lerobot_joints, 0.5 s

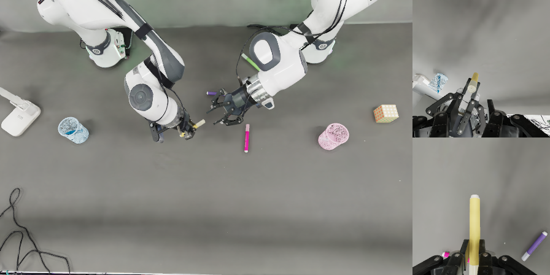R joints 35 24 4 -105 22 131 99, 465 -54 174, -16 30 -94, -95 -31 6, 14. L joints 22 28 -73 -126 -72 180 -101, 454 27 238, 20 -75 -63, 76 52 -38, 41. Camera 832 34 1057, -34 -4 -94, -1 100 -4
{"right_j1.pos": 35.0, "right_j2.pos": 24.2, "right_j3.pos": 4.3, "right_j4.pos": -104.6, "right_j5.pos": 22.0, "right_j6.pos": 130.8, "right_j7.pos": 99.4, "right_grip.pos": 17, "left_j1.pos": 21.5, "left_j2.pos": 28.2, "left_j3.pos": -73.4, "left_j4.pos": -126.4, "left_j5.pos": -71.9, "left_j6.pos": 180.3, "left_j7.pos": -100.9, "left_grip.pos": 48}

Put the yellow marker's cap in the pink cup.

{"right_j1.pos": 34.9, "right_j2.pos": 25.2, "right_j3.pos": 4.3, "right_j4.pos": -103.0, "right_j5.pos": 21.3, "right_j6.pos": 130.1, "right_j7.pos": 100.9, "right_grip.pos": 0, "left_j1.pos": 21.5, "left_j2.pos": 31.6, "left_j3.pos": -73.9, "left_j4.pos": -126.1, "left_j5.pos": -71.7, "left_j6.pos": 182.1, "left_j7.pos": -99.9, "left_grip.pos": 48}
